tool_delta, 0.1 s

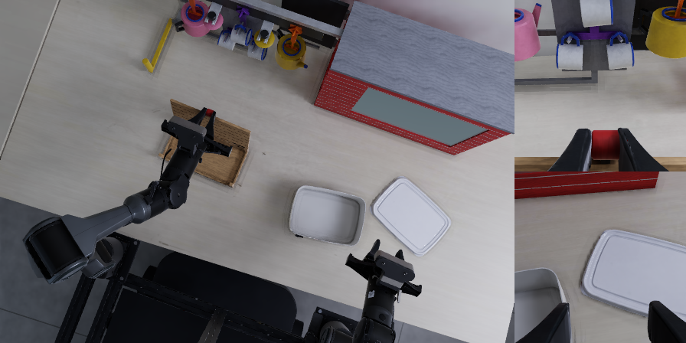R 286 1054 -46, 32 64 70, 91 1 -42, 48. L -114 1052 261, 35 37 86, 93 0 -37, 18. Camera 1232, 0 99 12, 100 0 0

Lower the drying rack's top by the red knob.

R500500500500500500499 L494501473499497501494
